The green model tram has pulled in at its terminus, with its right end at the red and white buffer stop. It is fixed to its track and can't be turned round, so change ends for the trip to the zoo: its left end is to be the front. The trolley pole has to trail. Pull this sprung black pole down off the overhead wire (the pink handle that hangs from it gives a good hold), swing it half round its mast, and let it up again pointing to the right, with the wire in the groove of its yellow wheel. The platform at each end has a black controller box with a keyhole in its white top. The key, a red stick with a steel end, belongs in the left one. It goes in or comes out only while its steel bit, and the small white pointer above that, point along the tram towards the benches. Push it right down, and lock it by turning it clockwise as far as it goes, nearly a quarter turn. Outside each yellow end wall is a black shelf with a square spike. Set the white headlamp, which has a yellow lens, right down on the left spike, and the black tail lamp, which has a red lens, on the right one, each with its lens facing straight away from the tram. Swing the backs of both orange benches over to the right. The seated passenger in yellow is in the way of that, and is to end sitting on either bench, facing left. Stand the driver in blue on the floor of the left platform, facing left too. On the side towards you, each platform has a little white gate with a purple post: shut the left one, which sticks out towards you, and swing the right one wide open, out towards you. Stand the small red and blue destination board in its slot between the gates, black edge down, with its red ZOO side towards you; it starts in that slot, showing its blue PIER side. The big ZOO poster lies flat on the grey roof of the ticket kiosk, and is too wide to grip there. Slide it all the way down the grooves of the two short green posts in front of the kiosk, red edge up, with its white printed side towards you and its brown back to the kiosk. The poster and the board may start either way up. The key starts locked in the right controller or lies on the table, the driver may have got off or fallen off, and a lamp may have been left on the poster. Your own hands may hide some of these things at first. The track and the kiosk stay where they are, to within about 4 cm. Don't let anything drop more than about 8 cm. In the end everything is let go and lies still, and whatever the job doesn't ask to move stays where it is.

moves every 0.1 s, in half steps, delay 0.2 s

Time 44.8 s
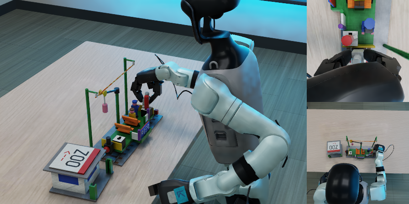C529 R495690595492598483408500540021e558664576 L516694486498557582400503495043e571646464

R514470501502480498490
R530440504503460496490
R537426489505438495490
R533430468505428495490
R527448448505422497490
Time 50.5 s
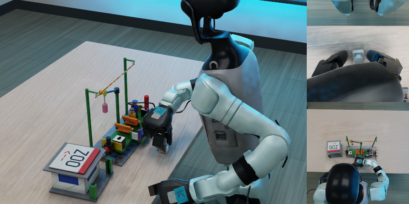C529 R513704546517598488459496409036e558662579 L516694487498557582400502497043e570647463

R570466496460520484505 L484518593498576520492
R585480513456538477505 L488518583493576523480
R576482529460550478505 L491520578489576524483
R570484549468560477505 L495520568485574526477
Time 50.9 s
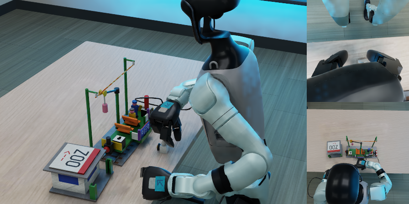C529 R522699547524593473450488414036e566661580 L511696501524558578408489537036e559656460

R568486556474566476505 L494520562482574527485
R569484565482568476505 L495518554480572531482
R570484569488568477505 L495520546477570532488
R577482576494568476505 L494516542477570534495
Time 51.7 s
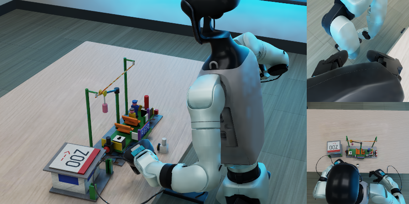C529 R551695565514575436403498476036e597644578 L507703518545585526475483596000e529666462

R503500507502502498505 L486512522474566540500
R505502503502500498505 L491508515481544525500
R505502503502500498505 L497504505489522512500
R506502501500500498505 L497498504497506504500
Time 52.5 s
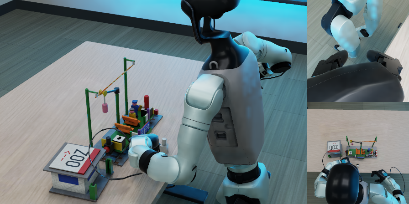C529 R551694568510576436402498482036e599642578 L505706521527596493521501598000e516666468

R502500500500500500505 L495496503
R502500500500500500505
R500500500500500500505
R500500500500500500505
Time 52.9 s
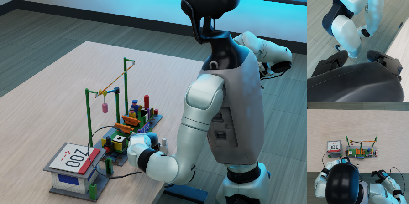C529 R552694568511576436402499482036e599642578 L504705521526596493522501598000e516666468

R500500500500500500505 L498504502
R500500500500500500505 L498510502
R500500500500500500505 L500512500
R500500500500500500505 L502516498
R500500500500500500505 L502516500
R500500500500500500505 L502514500
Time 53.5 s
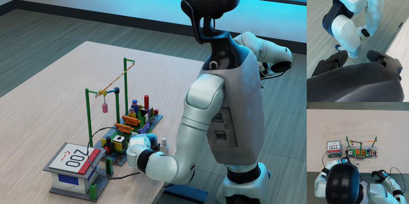C529 R552694568511576436402499482037e599642578 L504707521526596494521500598000e515666469

R500500500500500500505 L502514500
R500500500500500500505 L502516500
R500500500500500500505 L500500500
R500500500500500500505 L500500500500500500500
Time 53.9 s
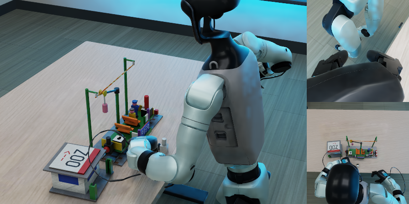C529 R552694568511576436402499482037e599642578 L504708521526597494522500598000e515666469

R500500500500500500505 L500498500
R500500500500500500505
R500500500500500500505
R500500500500500500505 L491476504497494504514
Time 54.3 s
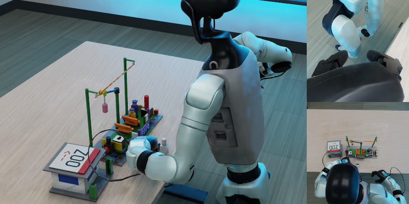C529 R552694568511576436402499482037e599642578 L504708521525597494523500597000e515666469

R500500500500500500505 L482454511496488509506
R500500500500500500505 L450434525490464518507
R500500500500500500505 L425430538486444528507
R500500500500500500505 L415428540489428524518
R500500500500500500505 L416428530492420521517
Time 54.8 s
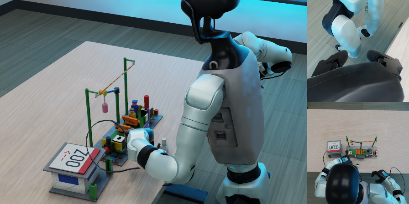C529 R552694568511576436402499482037e599642578 L499701524519598492512506599002e515667470

R500500500500500500505 L425434518498416512523
R500500500500500500505 L430438513504416509519
R500500500500500500505 L436448506509416504516
R500500500500500500505 L441454500512416500511
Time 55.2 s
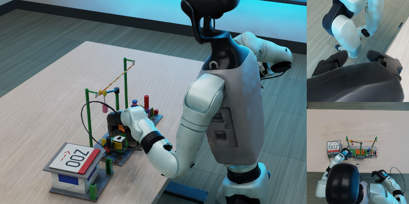C529 R552694568511576436402499482037e599642578 L488691531513599494473509596012e516670479

R500500500500500500505 L446464493515418499509
R500500500500500500505 L449470490516418501507
R500500500500500500505 L465486489510444502506
R500500500500500500505 L483492493504472503506
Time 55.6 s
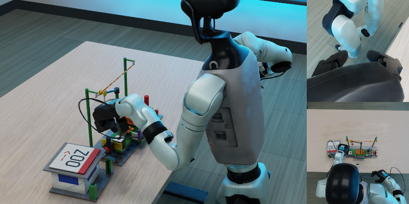C529 R552694568511576436402499482037e599642578 L478682534513599510427503568022e517671489

R500500500500500500505 L495498497497492504505
R500500500500500500505 L498498502498498502505
R500500500500500500505 L500498502498500502505
R500500500500500500505 L499496504498502502505
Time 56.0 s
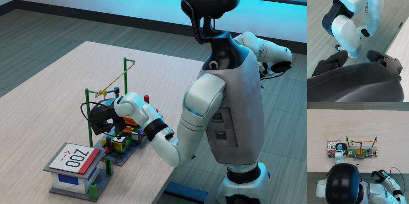C529 R552694568511576436402499482037e599642578 L474681533511598515416501554023e518671493

R500500500500500500505 L500496502500500502505
R500500500500500500505 L500498502500500502505
R500500500500500500505 L502500500500500502505
R500500500500500500505 L502500500500500500505
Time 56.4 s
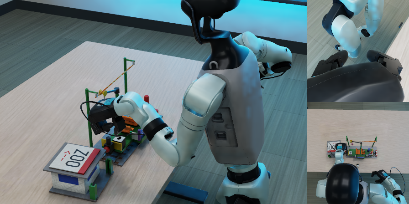C529 R552694568511576436402499482037e599642578 L474681533510598514416501554023e517671493

R500500500500500500505 L502500500500500500505
R500500500500500500505 L500500500500500500505
R500500500500500500505 L500500500500500500505
R500500500500500500505 L489512506500500500505
R500500500500500500505 L481524513500502500505
R500500500500500500505 L483524513500502498505
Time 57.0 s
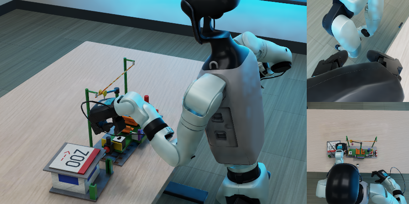C529 R552694568511576436402499482037e599642578 L474681533509599514415500553023e518671493

R500500500500500500505 L487524512500502498505
R500500500500500500505 L490522510500500498505
R500500500500500500505 L490522510500502498505
R500500500500500500505 L493516507502502498505
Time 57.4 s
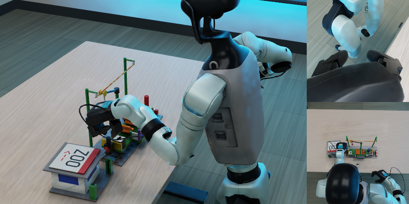C529 R552694568511576436402499482037e599642578 L471685535509599513416500554023e517670494

R500500500500500500505 L497514505502502500505
R500500500500500500505 L499514504502500500505
R500500500500500500505 L501518504500500498505e495500493
R500500500500500500505 L503520505500500498505e495500493
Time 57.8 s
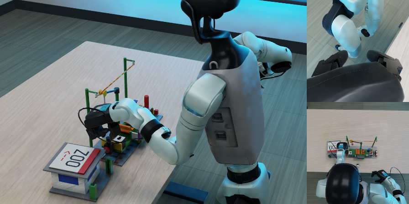C529 R552694568511576436402499482037e599642578 L470688536509599514416500554023e517670494

R500500500500500500505 L503518505500502498505
R500500500500500500505 L501510504500502500505
R500500500500500500505 L502506502500502498505
R500500500500500500505 L502504500500500498505
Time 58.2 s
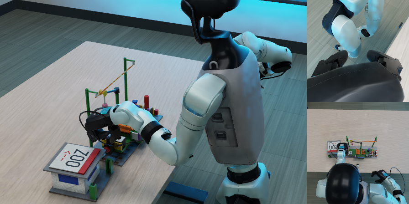C529 R552694568511576436402499482037e599642578 L470690536509599514416500554023e517670493

R500500500500500500505 L500502500500500498505
R500500500500500500505 L500502500500500500475
R500500500500500500505 L500502500500500498475
R500500500500500500505 L500502500500500500483
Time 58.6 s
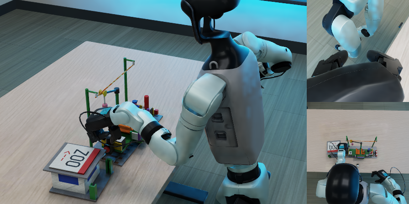C529 R552694568511576436402499482037e599642578 L471691536509599514416500554021e517670493

R500500500500500500505 L500502500500500498490
R500500500500500500505 L500500500500500500490
R500500500500500500505 L500500500500500500490
R500500500500500500505
R500500500500500500505
R500500500500500500505
R500500500500500500505
R500500500500500500505 L500490498
R500500500500500500505 L500480498
R500500500500500500505 L502470500
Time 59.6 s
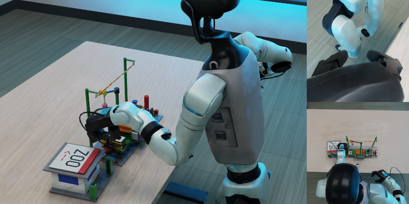C529 R552694568511576436402499482037e599642578 L471691536509599514416500554014e517670493

R500500500500500500505 L500464500
R500500500500500500505 L498474500
R500500500500500500505 L496484499
R500500500500500500505 L496490499
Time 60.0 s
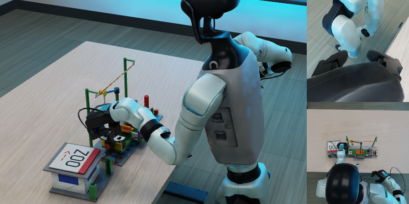C529 R552694568511576436402499482037e599642578 L471687536511598514416502555014e516670494

R500500500500500500505 L496492499
R500500500500500500505 L496492499
R500500500500500500505 L496492501
R500500500500500500505 L496494499
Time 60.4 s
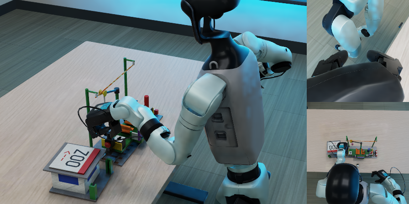C529 R552694568511576436402499482037e599642578 L472687536511598514416502555014e515670494

R500500500500500500505 L496496499
R500500500500500500505
R500500500500500500505
R500500500500500500505
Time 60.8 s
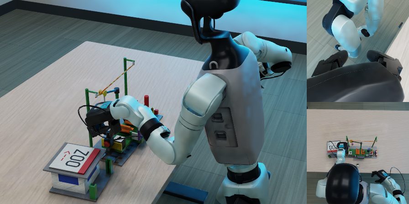C529 R552694568511576436402499482037e599642578 L471686536510598514416500554014e515670493

R500500500500500500505 L510492492491526502490
R500500500500500500505 L522484484481550504490
R500500500500500500505 L534478484477572504490
R500500500500500500505 L545480491477578502490
R500500500500500500505 L546488493477578502490
R500500500500500500505 L548492495479578502490
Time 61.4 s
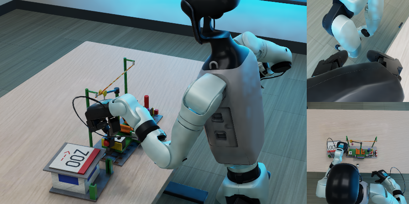C529 R552694568511576436402499482037e599642578 L473683532507600500434505575013e511668487

R500500500500500500505 L553508498482578498490
R500500500500500500505 L555520499487578495490
R500500500500500500505 L561536502494580491490
R500500500500500500505 L561546500496580487490
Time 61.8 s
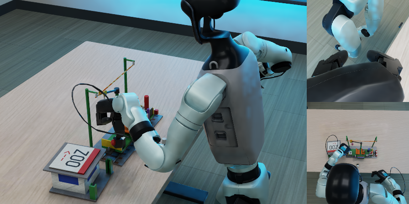C529 R552694568511576436402499482037e599642578 L480682529501599485473515595013e507665479

R500500500500500500505 L566552497504576480490
R500500500500500500505 L571552494509574473490
R500500500500500500505 L578548487516568462490
R500500500500500500505 L583546482519564455490
